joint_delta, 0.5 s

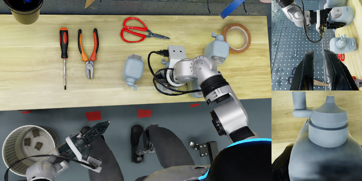R joints -64 -3 18 64 71 62 -43, 266 -53 35, -1 0 -100, -2 -100 0, 62. L joints 13 51 -17 15 91 -33 70, 131 147 143, 59 -80 0, 0 0 -100, 14. Camera 148 202 876, 10 -18 -98, 0 -98 18

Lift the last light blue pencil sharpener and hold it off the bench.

R510497493479509508482518 L500500500500500500500501
